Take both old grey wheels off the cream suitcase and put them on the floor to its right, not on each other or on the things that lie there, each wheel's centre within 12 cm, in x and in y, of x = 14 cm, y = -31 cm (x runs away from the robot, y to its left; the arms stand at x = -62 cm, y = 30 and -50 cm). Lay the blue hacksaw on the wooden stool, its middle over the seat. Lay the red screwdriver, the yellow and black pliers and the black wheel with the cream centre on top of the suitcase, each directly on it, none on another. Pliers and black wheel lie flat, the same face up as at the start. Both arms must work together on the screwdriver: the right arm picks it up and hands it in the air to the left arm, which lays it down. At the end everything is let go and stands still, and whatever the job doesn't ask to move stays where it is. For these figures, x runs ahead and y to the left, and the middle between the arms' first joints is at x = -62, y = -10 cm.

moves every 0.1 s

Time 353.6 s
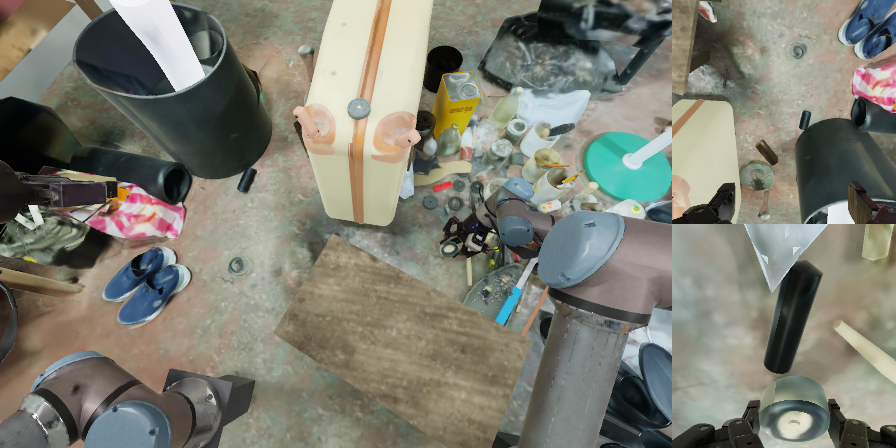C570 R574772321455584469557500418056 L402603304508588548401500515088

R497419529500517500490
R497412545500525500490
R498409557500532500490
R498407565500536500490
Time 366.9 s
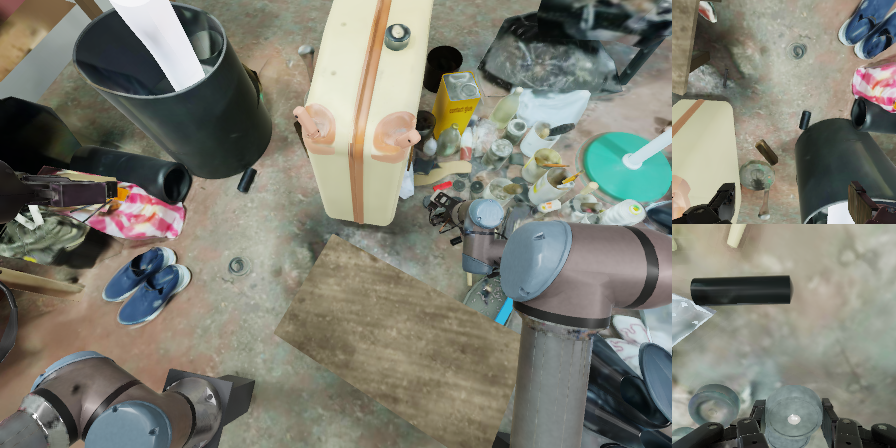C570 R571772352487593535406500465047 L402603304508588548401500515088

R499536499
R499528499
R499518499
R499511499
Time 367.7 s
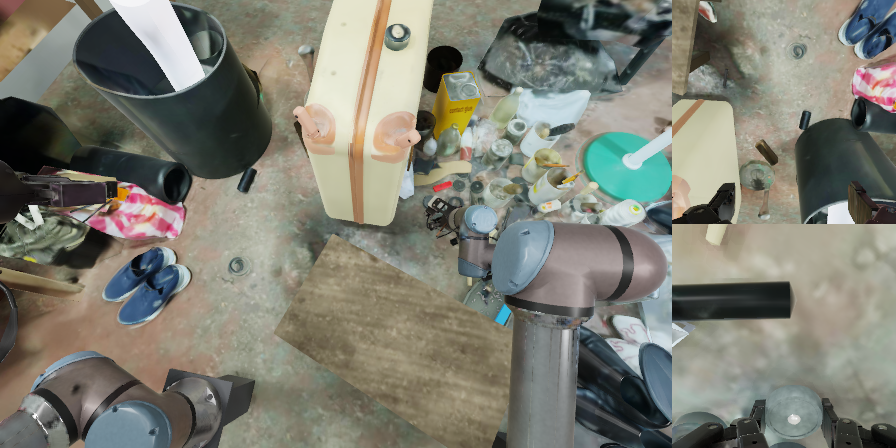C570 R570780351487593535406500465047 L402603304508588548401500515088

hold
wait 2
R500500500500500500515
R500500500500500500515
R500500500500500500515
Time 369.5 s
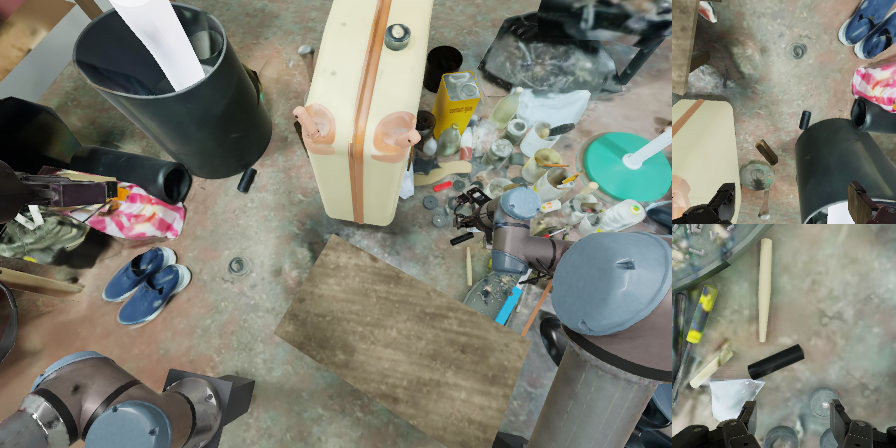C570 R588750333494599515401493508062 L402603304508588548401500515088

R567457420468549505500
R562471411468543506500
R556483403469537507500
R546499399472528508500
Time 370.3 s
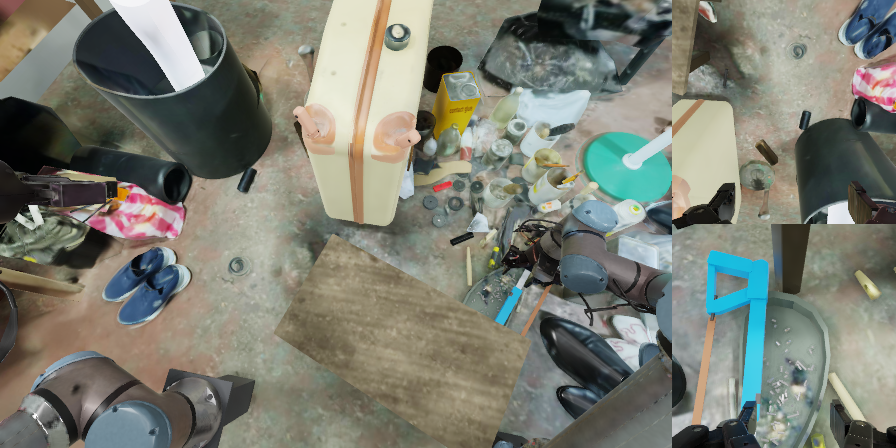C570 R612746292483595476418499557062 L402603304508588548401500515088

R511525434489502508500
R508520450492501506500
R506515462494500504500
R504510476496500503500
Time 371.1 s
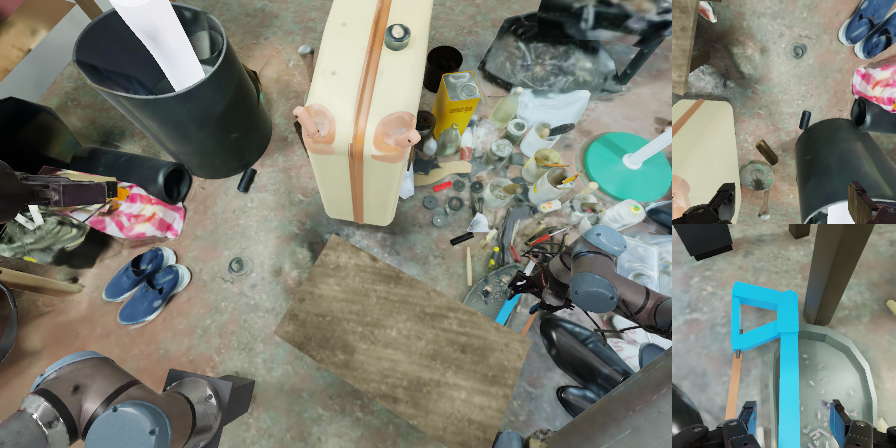C570 R615753274475591466419500558062 L402603304508588548401500515088

hold
hold
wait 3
R499507498501500499486
R497514495503500498486
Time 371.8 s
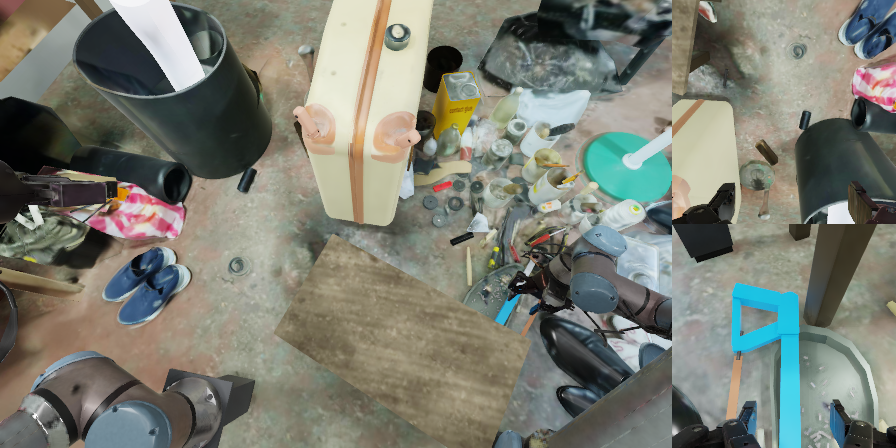C570 R615753273475591466419500558062 L402603304508588548401500515088

R493529491505500496486
R490541487507501495490
R489546485506501495495
R488548485505500496500
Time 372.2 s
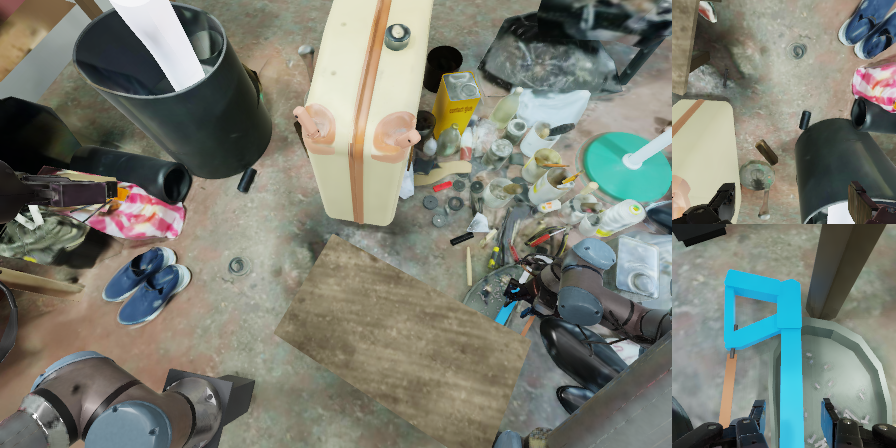C570 R613761271478593470419500559048 L402603304508588548401500515088

R490541487503500497500
R491535489
R493527492
R494521494
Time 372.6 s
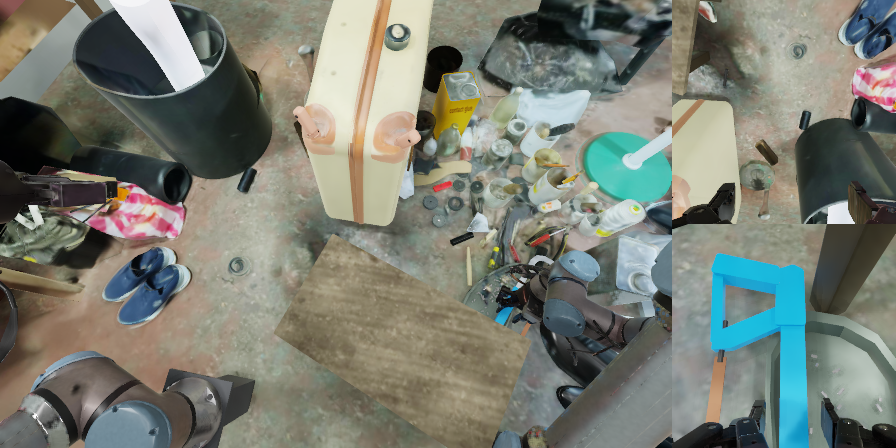C570 R611770268480594472419500559048 L402603304508588548401500515088

R496514496
R497509498
R499505499
R499503500
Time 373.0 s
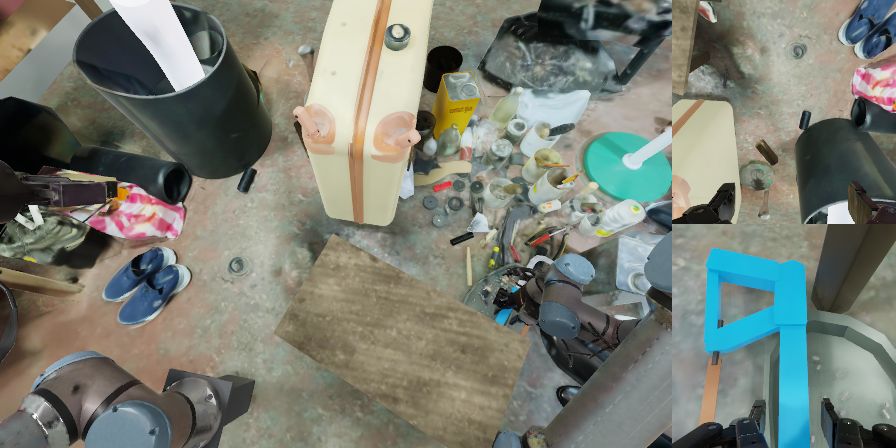C570 R610773267480594472419500559048 L402603304508588548401500515088

hold
hold
hold
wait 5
R500499500500500500460
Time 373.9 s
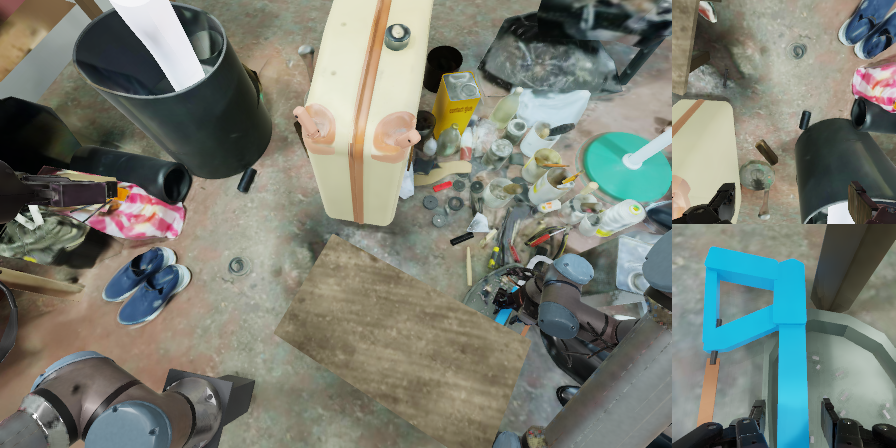C570 R610773267480594472419500559048 L402603304508588548401500515088

R500499499500500500460
R500499499500500500460
hold
R500499500500500500463
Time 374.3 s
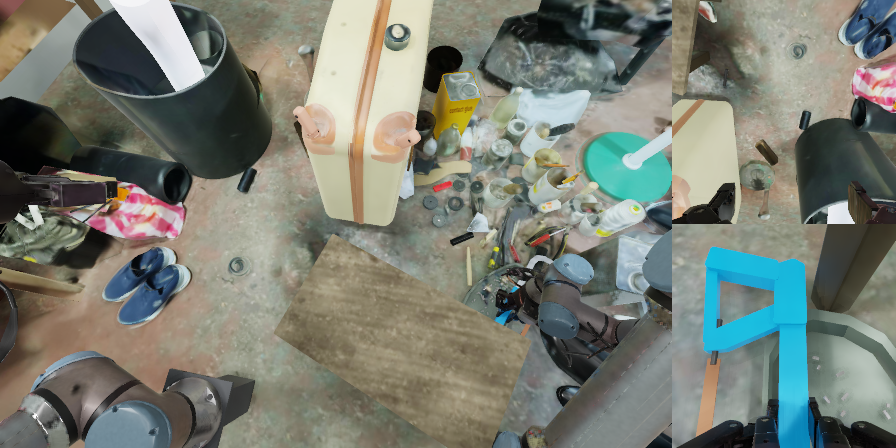C570 R610773267480594472419500559025 L402603304508588548401500515088

R500499500500500500475
R501492501500500500475
R502484502500500500475
R507469510500498500490
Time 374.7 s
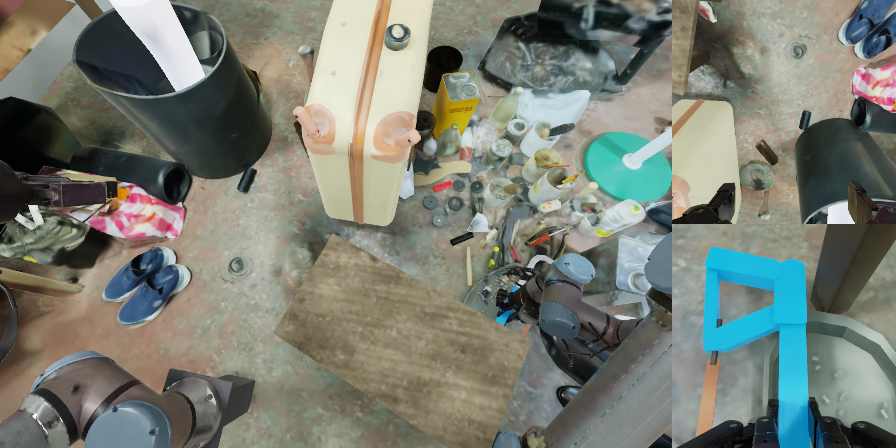C570 R610772267480594472419500559025 L402603304508588548401500515088

R512456517500496500490
R522447532500490500490
R530442545500485500490
R531435549500480500490
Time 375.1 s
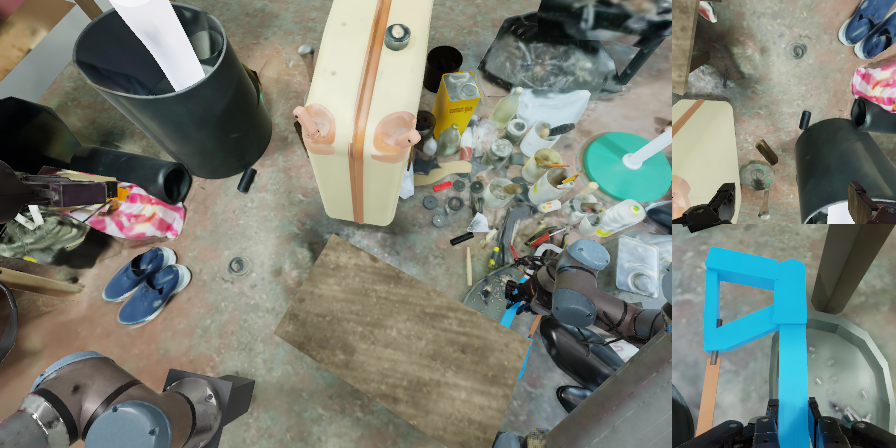C570 R615760274482594471415500553025 L402603304508588548401500515088

R530428548500478500490
R522415538500475500490
R515404528500473500490
R506395517500472500490
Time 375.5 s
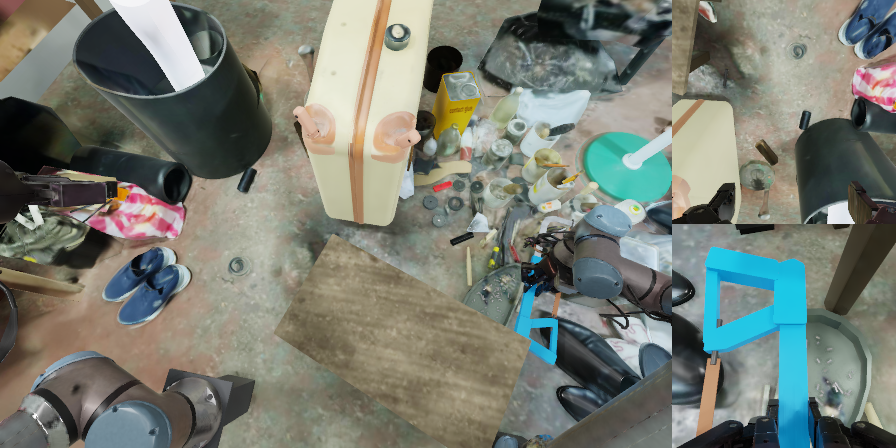C570 R621741283488594467406500535025 L402603304508588548401500515088

R499389508500472500490
R492386501500472500490
R487385496500472500490
R476394489501471500490
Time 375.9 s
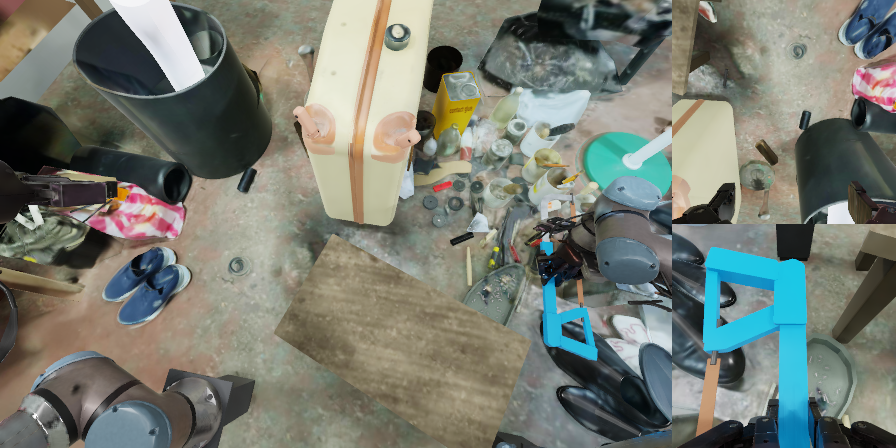C570 R619714284496594466401500512025 L402603304508588548401500515088

R467402484501470500490
R450420475500469500490
R437435468500469500490
R422457460500470500490
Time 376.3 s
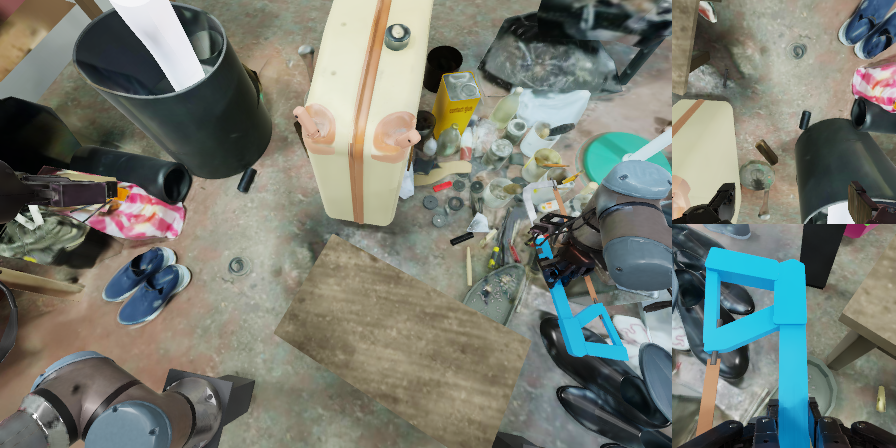C570 R609693279505594466401500486025 L402603304508588548401500515088

R411473455500470500490
R404485452500471500490
R400493450500471500490
R399498449500472500490
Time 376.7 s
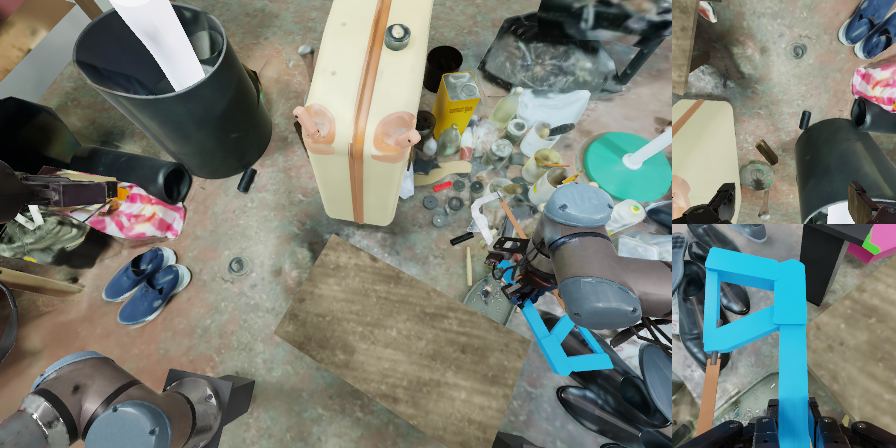C570 R586688268513594468407500463025 L402603304508588548401500515088

R398500448500472500490
R397501448500473500490
R397501448500473500490
R398502448500473500490
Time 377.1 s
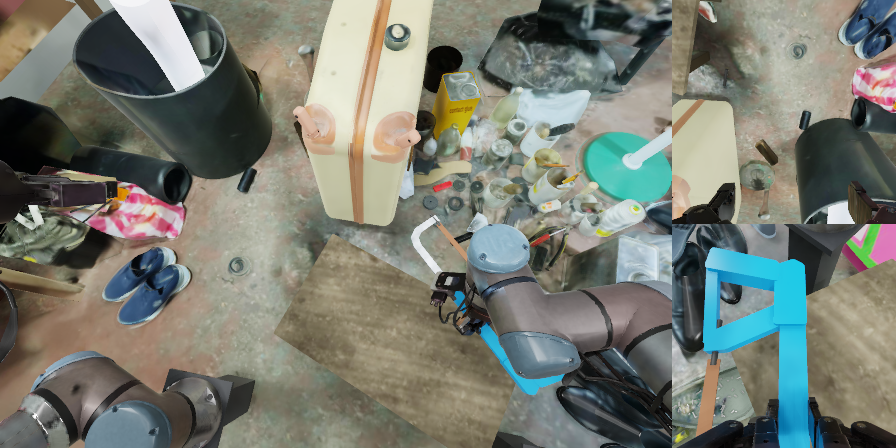C570 R561688255520594472418500442025 L402603304508588548401500515088

R398502448500473500490
R406509453499476500490
R413515458500479500490
R429524467500484500490
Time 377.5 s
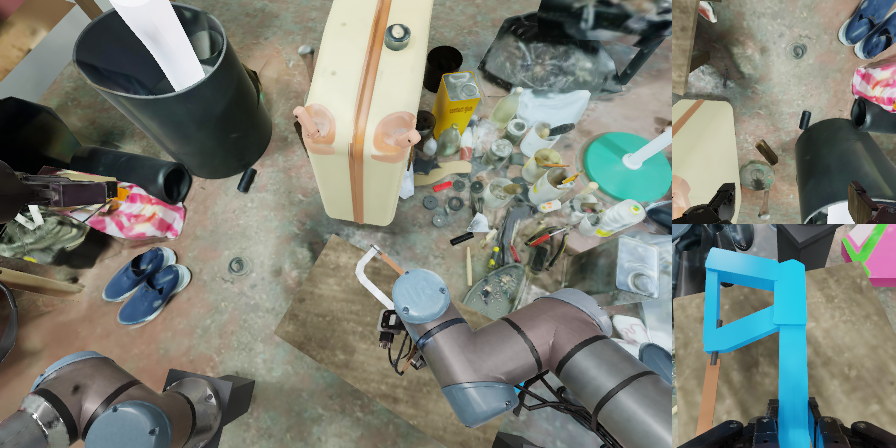C570 R539690244525594477432500427025 L402603304508588548401500515088

R442530475500488500490
R459530483500492500490
R471529489500496500490
R480524493
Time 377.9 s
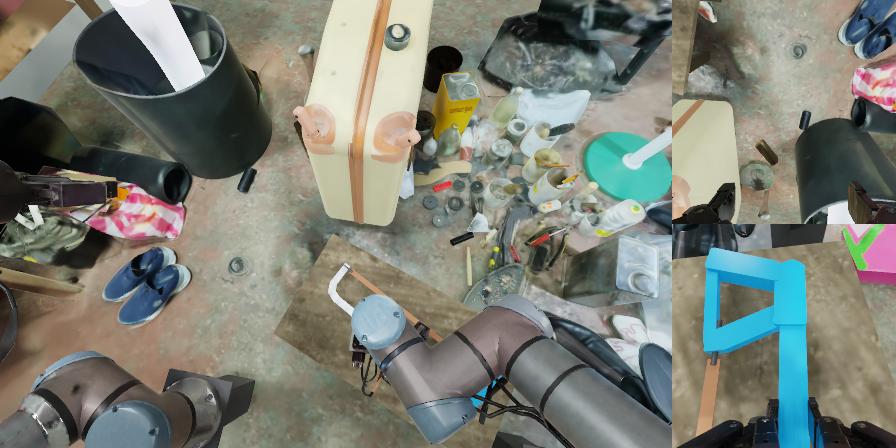C570 R528697238527594479438500422025 L402603304508588548401500515088

R486520496
R491514497
R494510498
R497506499
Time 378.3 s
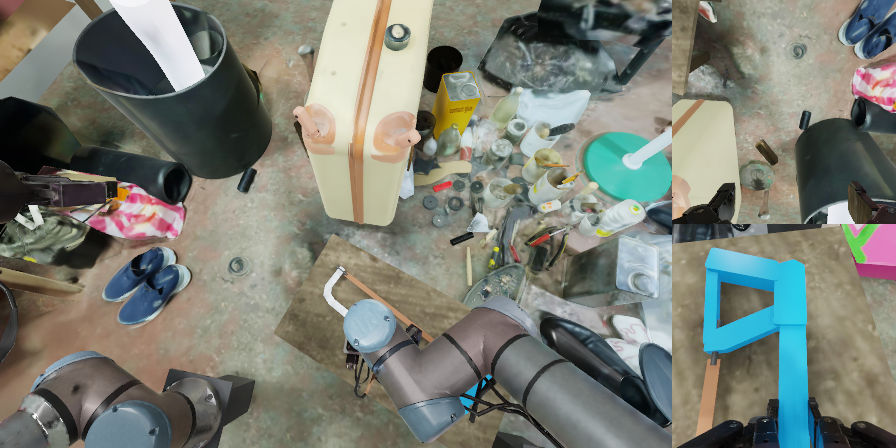C570 R525700238527594479438500422025 L402603304508588548401500515088

R498504499
R499502500
hold
hold
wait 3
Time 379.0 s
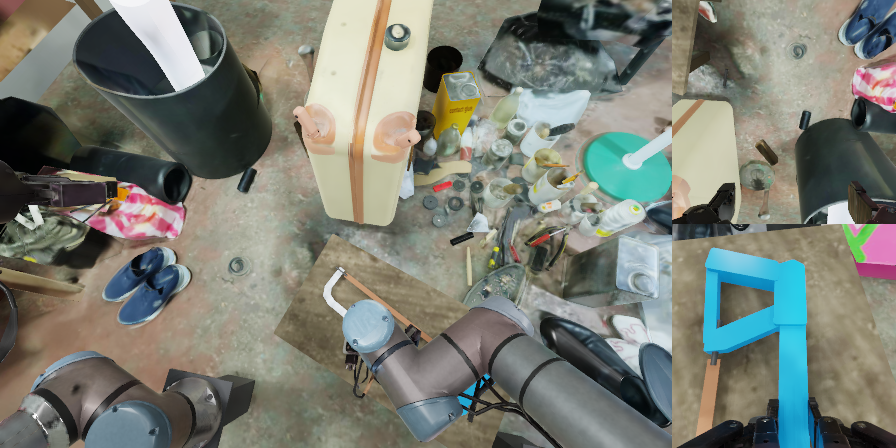C570 R525701237527594479438500422025 L402603304508588548401500515088

hold
hold
R500499500500500500521
R500500500500500500521
R500500500500500500521
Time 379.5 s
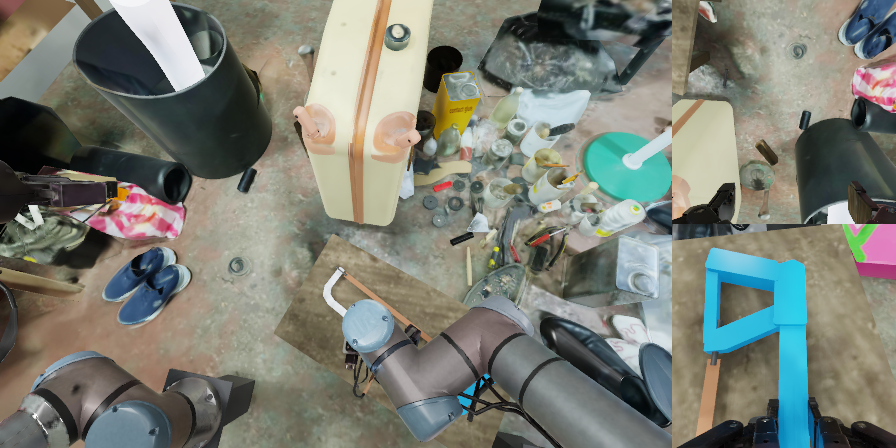C570 R525701238527594479438500422025 L402603304508588548401500515088

R500500500500500500521
R498492502500500500519
R496484503
R497470510500501500500
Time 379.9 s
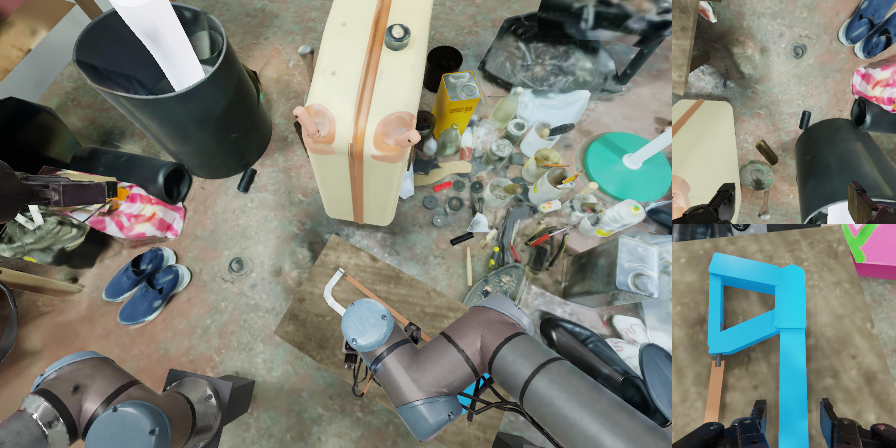C570 R525700238527594479438500422046 L402603304508588548401500515088

R499458516500503500500
R512457526501508500500
R525459534501513500500
R546470544502520500500
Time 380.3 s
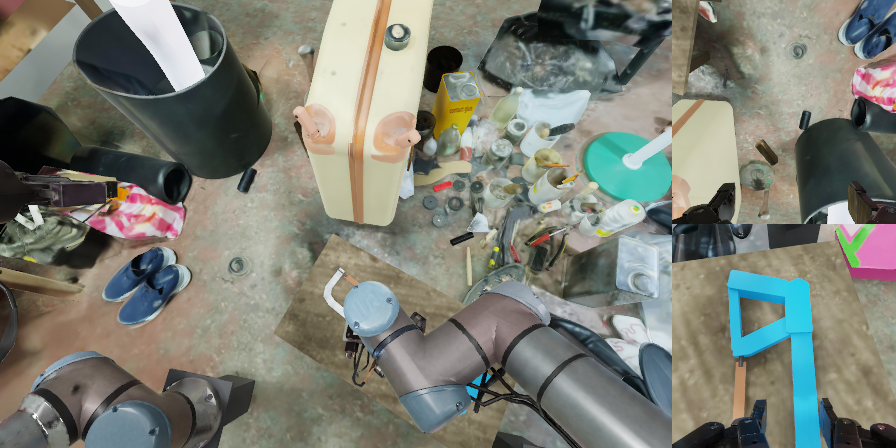C570 R525691242526594478435500424046 L402603304508588548401500515088

R564480552502526500500
R579489558502530500500
R590495562503533500500
R596498564503534499500
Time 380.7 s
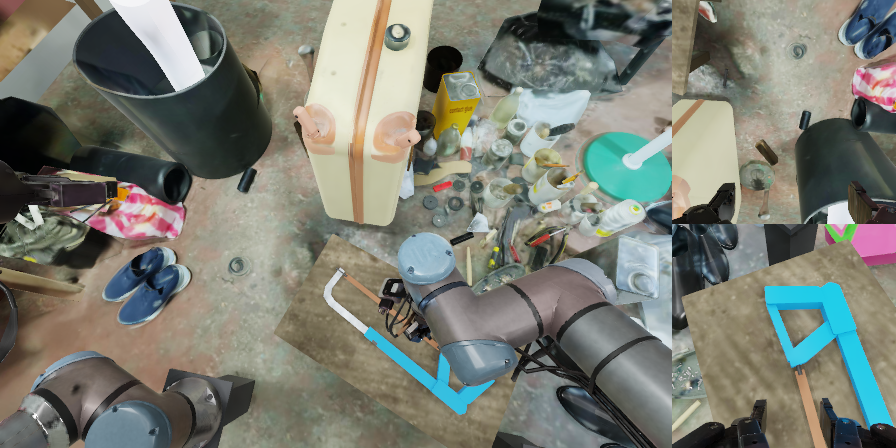C570 R543686258520595474418501443046 L402603304508588548401500515088

R599500564503535499500
R600501565503536499500
R600501567503536500500
R601501567503536500500
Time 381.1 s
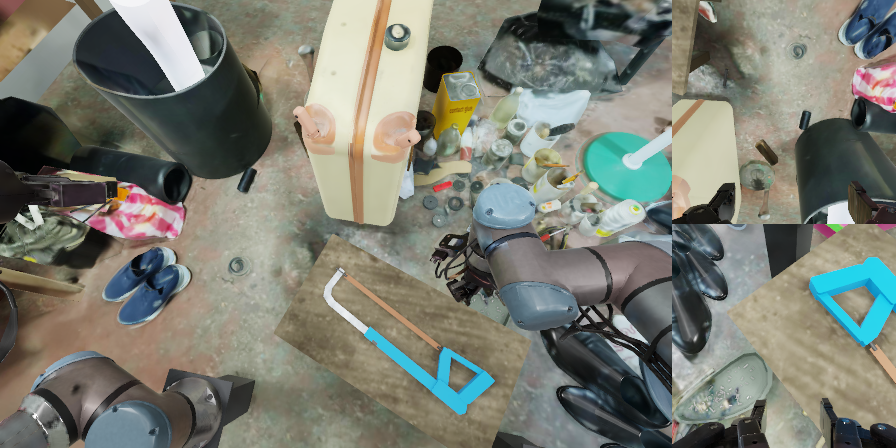C570 R566686274512595472405503469046 L402603304508588548401500515088

R601502567503536500500
R601503567503537500500
R601504566503537500500
R601509566503537500500
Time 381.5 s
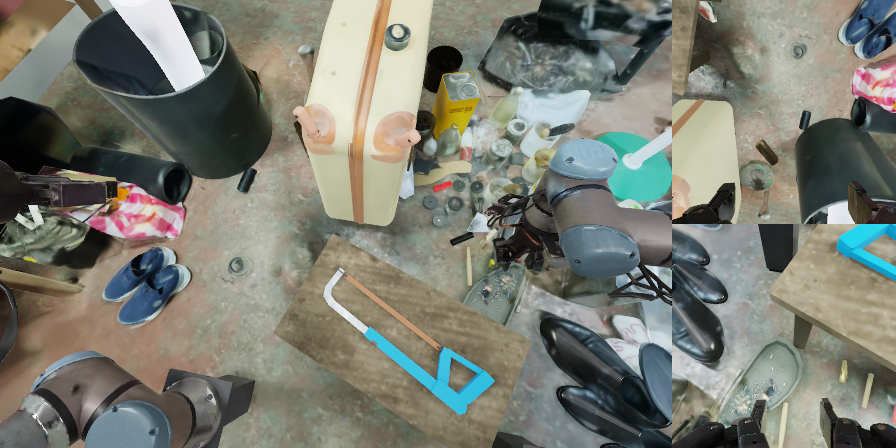C570 R587686289505596472400503495046 L402603304508588548401500515088

R601515565503538500500
R600525562503539499500
R598534560503539499500
R594547556503540499500
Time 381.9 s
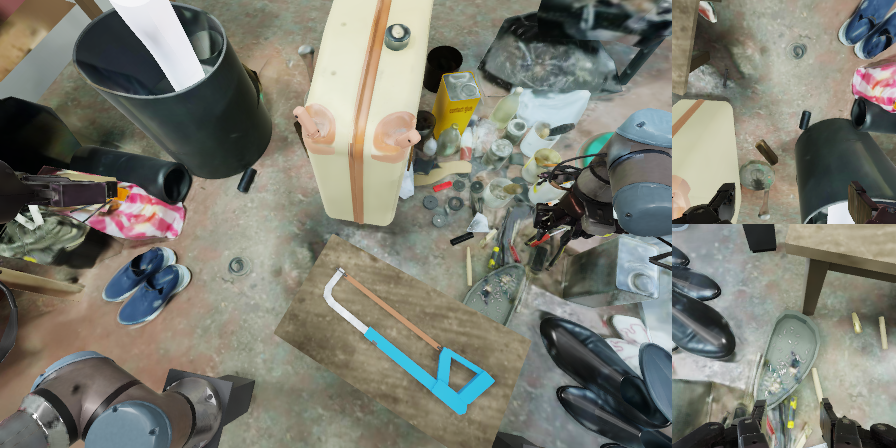C570 R610690305496597474404503527046 L402603304508588548401500515088

R591557553503540500500
R585570547503539500500
R579580543503539500500
R574588538503538500500
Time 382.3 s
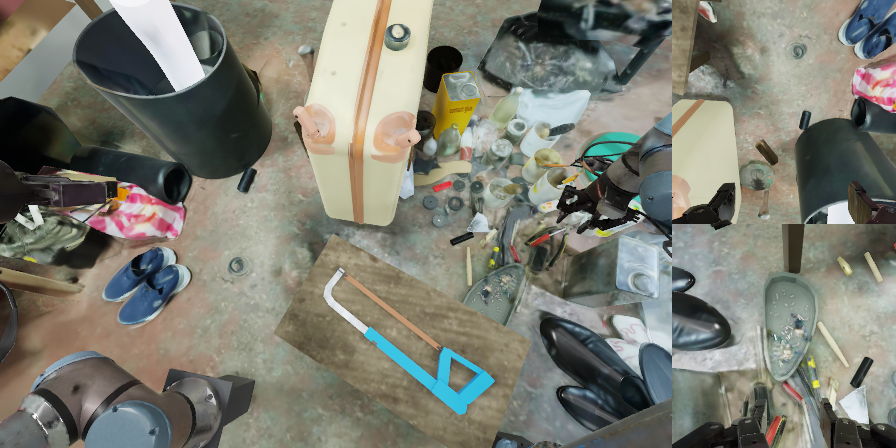C570 R634707319488597480420502560046 L402603304508588548401500515088

R569594534503537500500
R563599530503534500500
R557602526502531500500
R546600521502525500500
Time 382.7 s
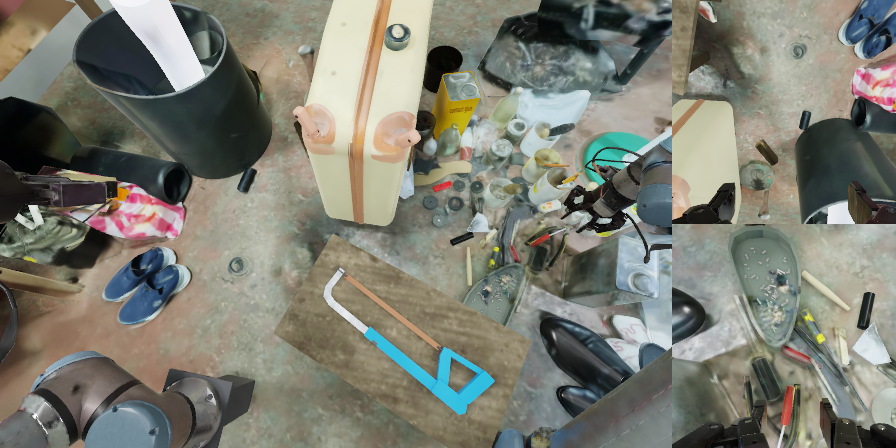C570 R649730327483598487441501581046 L402603304508588548401500515088

R536596516501520500500
R524585510501513500500
R515574506501509500500
R508558502500505500500
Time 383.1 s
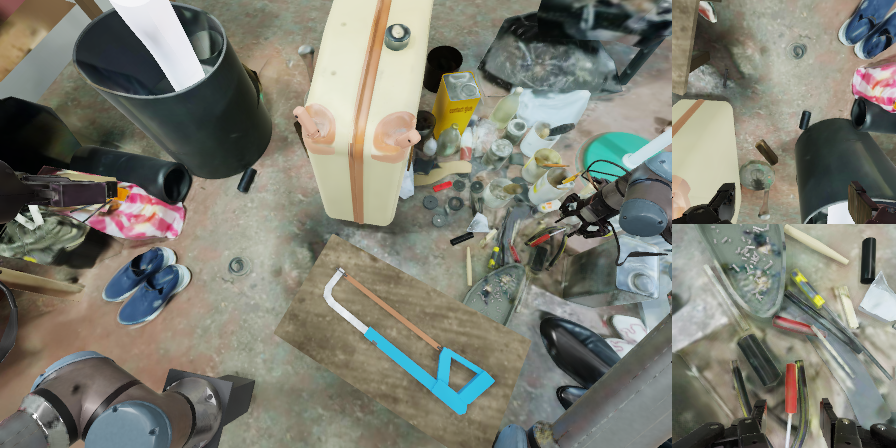C570 R656750331482598490452500588046 L402603304508588548401500515088

R504544501
R502529500
R501518499
R501510499
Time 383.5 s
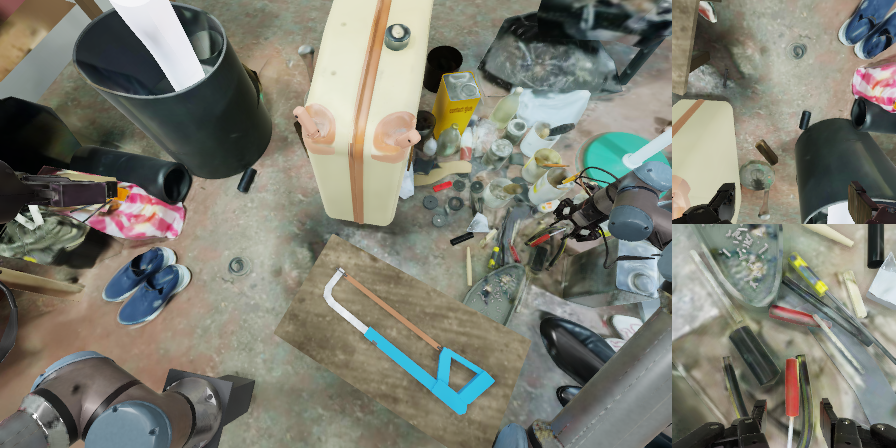C570 R656758331481598490453500588046 L402603304508588548401500515088

R501505499
R501503499
R501502499
R501502499
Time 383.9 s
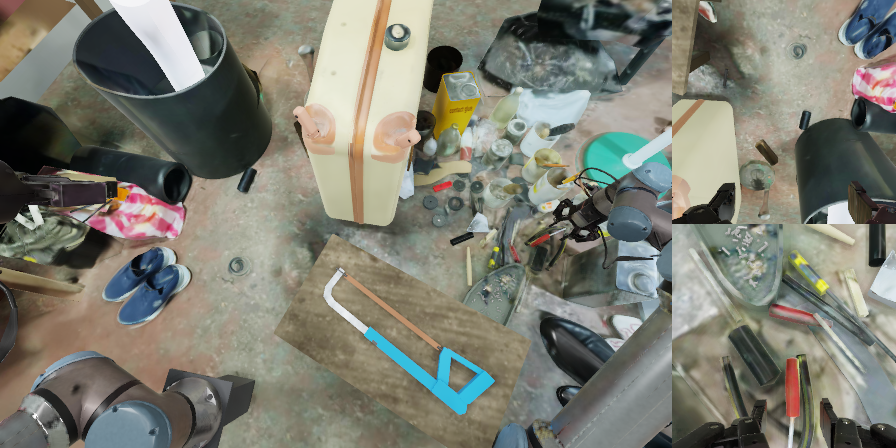C570 R656759331481598490453500589046 L402603304508588548401500515088

hold
hold
hold
hold
hold
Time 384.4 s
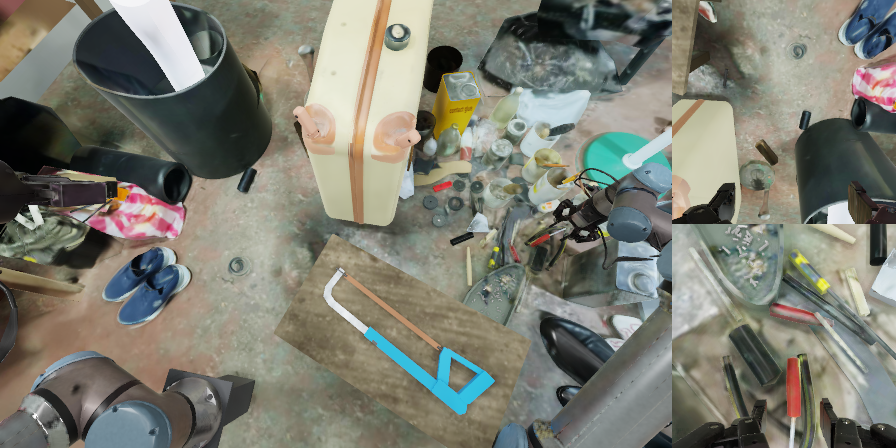C570 R657760331481598490454500589046 L402603304508588548401500515088

R500506501501500499490
R500512502502499497490
R500525503503499496490
R500536503503499494490
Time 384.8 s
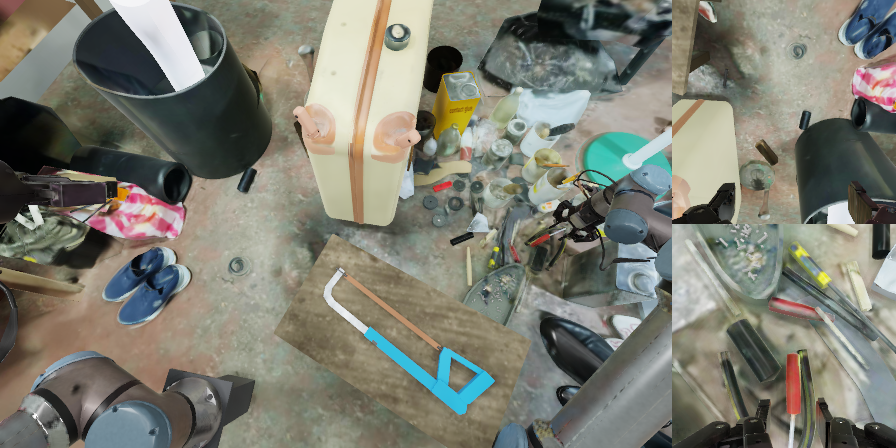C570 R657762331483598492453500588037 L402603304508588548401500515088

R499540503502499495500
R499541502502499496500
R498535501501500497500
R499529501
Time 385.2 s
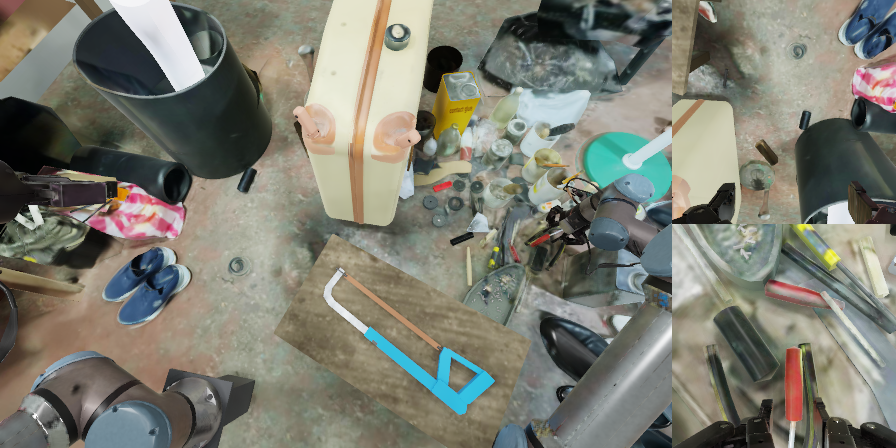C570 R657772332487599493453500588035 L402603304508588548401500515088

R499522501
R499518501
R499512501
R499508501
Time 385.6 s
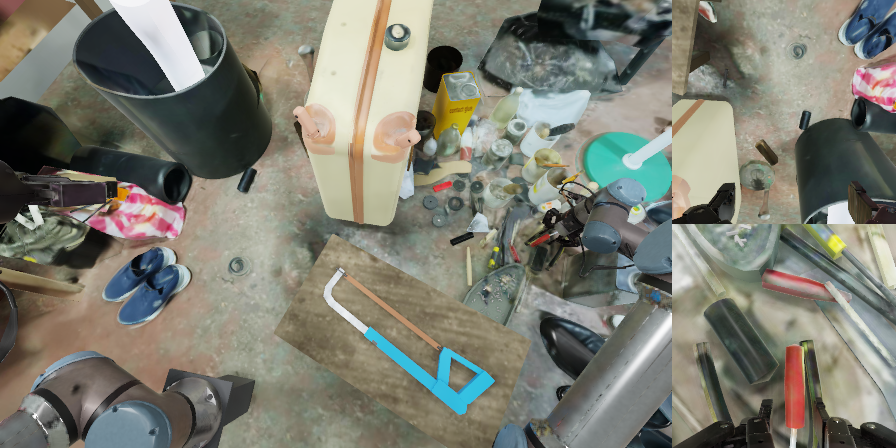C570 R657776332488599493453500588035 L402603304508588548401500515088

R499504501
R499502501
hold
hold
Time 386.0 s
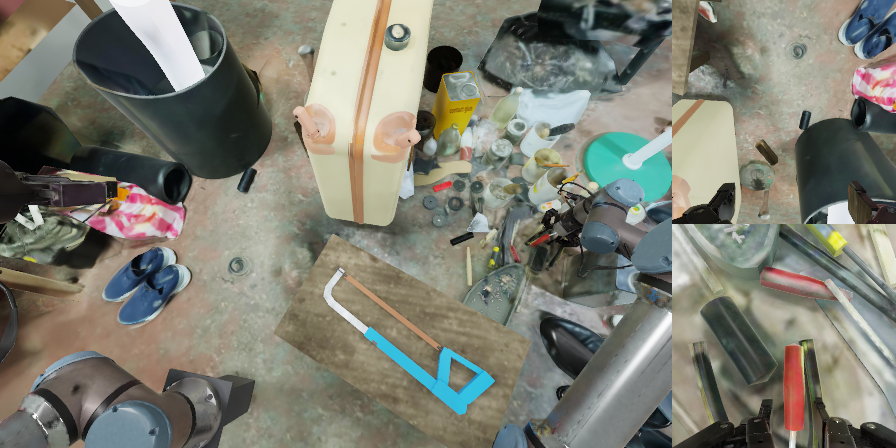C570 R657777332488599493453500588035 L402603304508588548401500515088

hold
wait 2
R500499499500500500464
R500499499500500500464
R500499499500500500464
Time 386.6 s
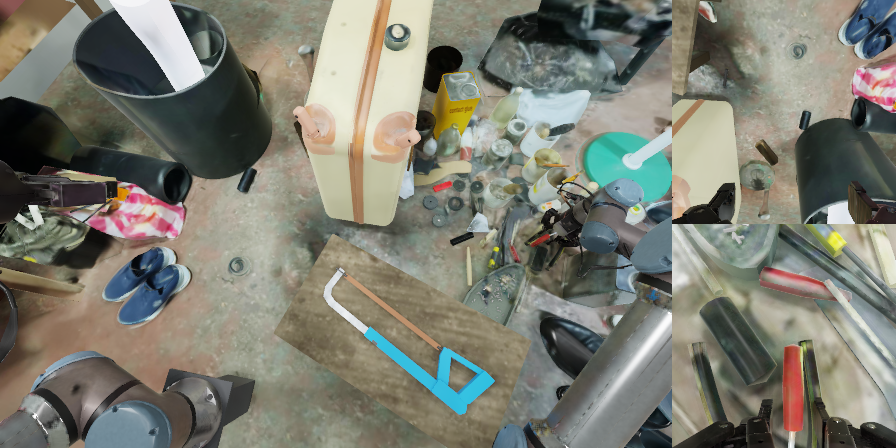C570 R657777332488599493453500588030 L402603304508588548401500515088

hold
R500499500500500500476
R500499500500500500485
R500492501500500500485
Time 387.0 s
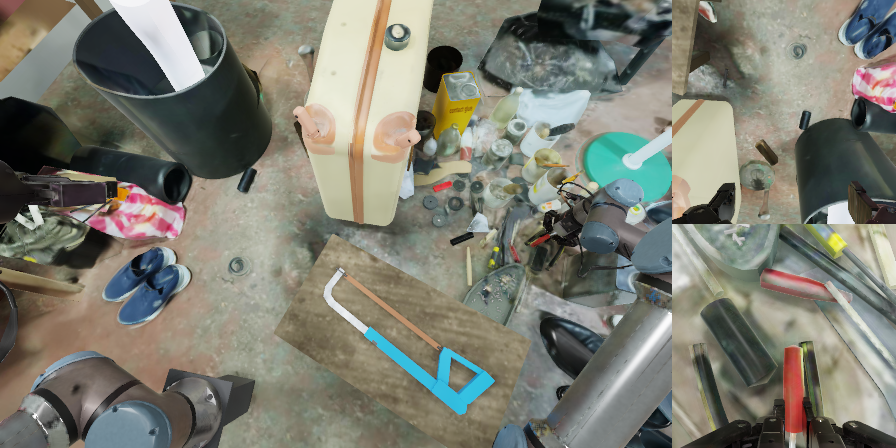C570 R657777332488599493453500588016 L402603304508588548401500515088

R500485500500500500485
R500470500
R500457500
R500446500
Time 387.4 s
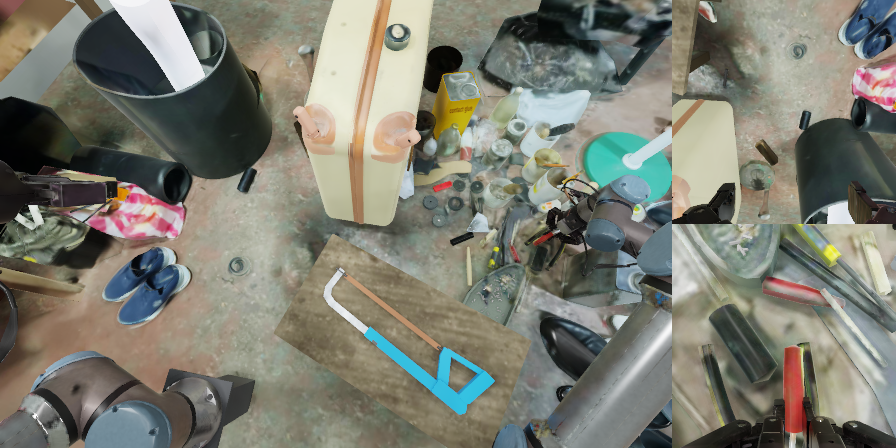C570 R657771332488599493453500588016 L402603304508588548401500515088

R500438500
R500440499
R500445499
R499456499
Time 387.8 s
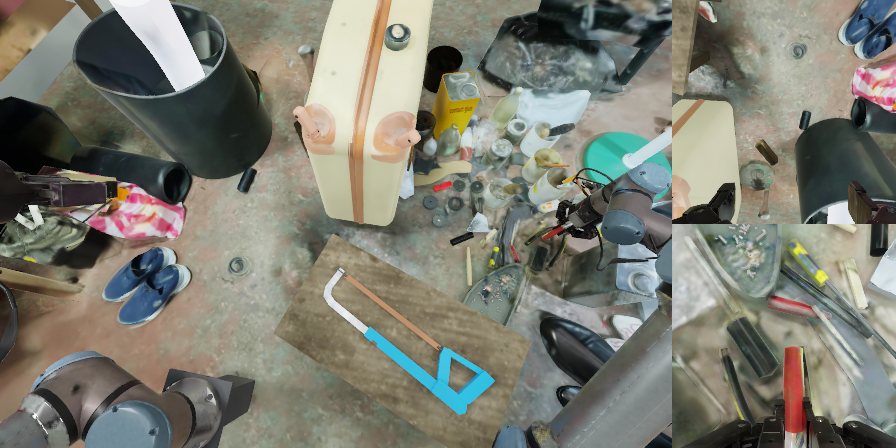C570 R657756332488599493453500588016 L402603304508588548401500515088

R499467499
R500479499
R500488500
R500494500
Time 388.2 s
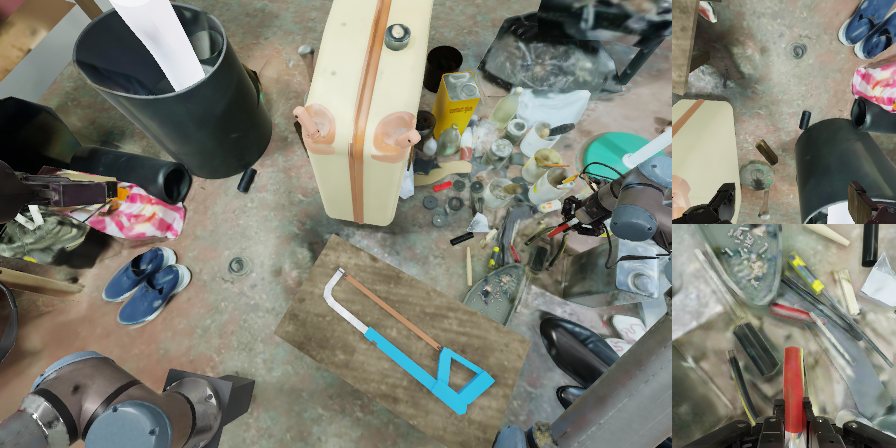C570 R657750332488599493453500588016 L402603304508588548401500515088

R500497500
hold
hold
hold
hold
